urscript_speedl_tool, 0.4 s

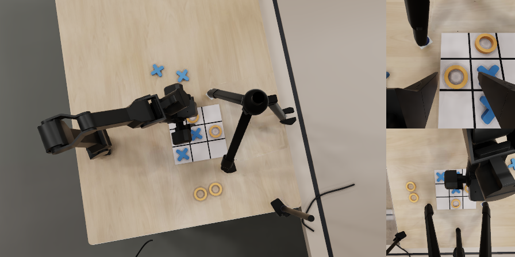R -10 1337 244, 56 82 10, 17 0 -99, 56. Camera 1382, 0 99 15, 100 0 0

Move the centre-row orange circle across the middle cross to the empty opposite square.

speedl(in_tool([-0.015, -0.001, 0.047, 0.00, 0.00, 0.00]), a=5)
rq_move(85)
